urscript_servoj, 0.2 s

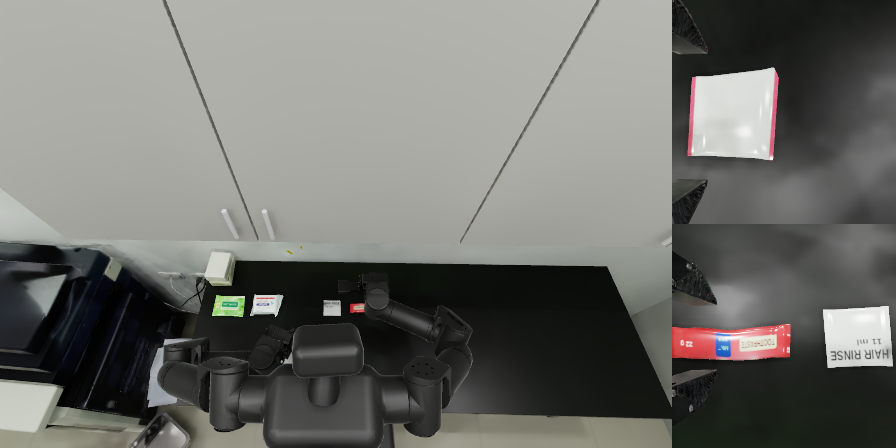R joints -43 -36 69 -112 44 69 94, 402 -144 64, 0 0 -100, 100 -2 0, 61. L joints -32 55 -89 -142 -60 67 -88, 202 164 41, -1 0 -100, -94 34 1, 106. Camera -97 -40 1403, 55 3 -83, 2 -100 -1
servoj([-0.7540, -0.6363, 1.2010, -1.9462, 0.7664, 1.1982, 1.6343]) # right
rq_move(111) # right
servoj([-0.5513, 0.9625, -1.5484, -2.4802, -1.0538, 1.1747, -1.5284]) # left
rq_move(5) # left

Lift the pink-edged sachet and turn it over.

servoj([-0.7542, -0.6366, 1.2038, -1.9462, 0.7666, 1.1984, 1.6325]) # right
servoj([-0.5555, 0.9626, -1.5527, -2.4808, -1.0509, 1.1772, -1.5259]) # left
rq_move(8) # left
